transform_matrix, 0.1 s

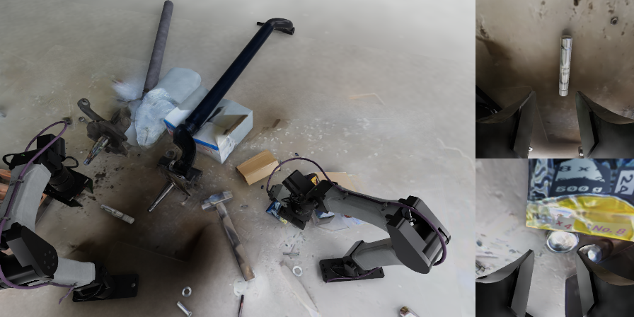R 178 -251 29, 13 23 -97, 84 -54 -1, 49. L 259 466 156, 10 23 -97, 89 -46 -2, 46. Camera -125 -30 945, 53 -2 -85, -7 -100 -1
right matrix: 0.520 0.844 0.130 0.178 0.813 -0.535 0.228 -0.251 0.262 -0.013 -0.965 0.029; gripper: 0.049
left matrix: 0.446 0.889 0.102 0.259 0.859 -0.457 0.231 0.466 0.252 -0.016 -0.968 0.156; gripper: 0.046

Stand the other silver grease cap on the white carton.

right matrix: 0.518 0.841 0.154 0.188 0.802 -0.541 0.253 -0.246 0.296 -0.008 -0.955 0.017; gripper: 0.048
left matrix: 0.445 0.889 0.103 0.259 0.859 -0.457 0.232 0.466 0.253 -0.015 -0.967 0.156
